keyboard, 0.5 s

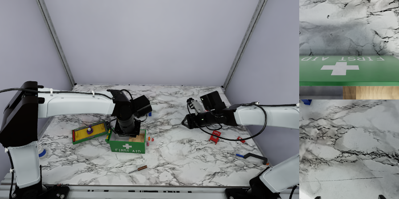R 198 556 483, -45 76 48, 88 28 39, 52. L -82 553 404, 1 97 25, 100 1 -6, 27. Camera 643, 1 65 76, 100 -1 0

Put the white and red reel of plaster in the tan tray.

R> d45 f8 w33 k2 e6 l4 L> a1 r1 s1
